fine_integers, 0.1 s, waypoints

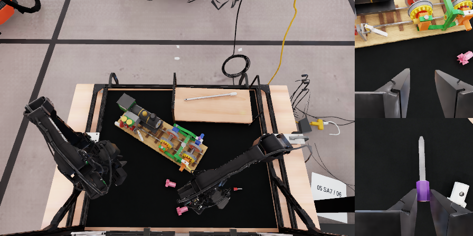R -225 -125 75, -18 -22 -96, -75 66 -1, 12. L -103 231 216, 35 -50 -79, -72 -69 11, 24. Camera -297 6 1043, 41 1 -91, 1 -100 -1
-22505,-12487,7491,11775,-26259,1871,1216,-10341,23098,21597,24894,-10147,7704,2397

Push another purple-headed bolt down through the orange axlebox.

-21128,-11467,8514,12145,-27409,1181,0,-10349,23111,21603,24823,-10134,7604,2251
